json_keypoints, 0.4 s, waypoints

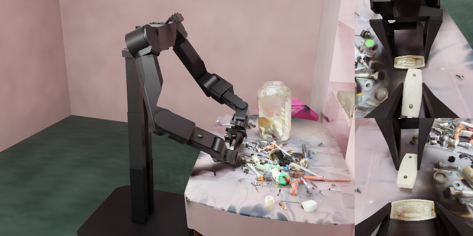R 502 -93 18, 12 84 -52, 99 -14 1, 61. L 505 -30 46, -12 -74 -66, -99 17 -1, 26. Base. Camera 744 -1665 798, -29 89 -34, 95 30 0
{"right": {"points": [487.7, -194.6, 81.0, 462.1, -87.8, 18.0, 542.0, -98.9, 18.5]}, "left": {"points": [519.2, 58.9, 125.1, 482.2, -26.3, 45.7, 527.7, -34.1, 46.3]}, "base": [0.0, 0.0, 0.000]}

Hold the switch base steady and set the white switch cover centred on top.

{"right": {"points": [487.7, -194.6, 81.0, 464.3, -88.1, 18.1, 539.8, -98.6, 18.5]}, "left": {"points": [520.7, 52.3, 124.4, 487.2, -34.3, 45.6, 528.2, -40.7, 46.1]}, "base": [-0.2, 0.0, 0.000]}
